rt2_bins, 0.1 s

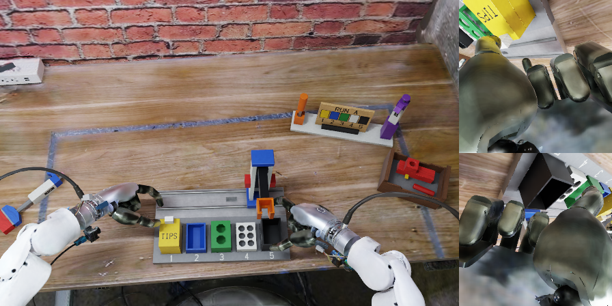R 404 -113 88, 3 71 -70, -100 6 1, 94, tips -14 -109 247, -12 -221 248, 12 -136 156, 36 -137 149, 50 -146 133. L 462 176 99, -26 -65 -71, 95 -6 -29, 44, tips -44 144 230, -43 201 228, -16 150 130, 6 152 125, 21 164 111. Camera 27 31 1134, 50 -4 -87, -8 -100 0

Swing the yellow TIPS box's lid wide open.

0 128 128 128 128 128 128 0 128 128 128 128 128 128 128 128 128 128 128 128 128 128 128 127 127 127 128 128 128 140 128 128 128 128 128 128 128 128 128 128 128 128 128 128 128
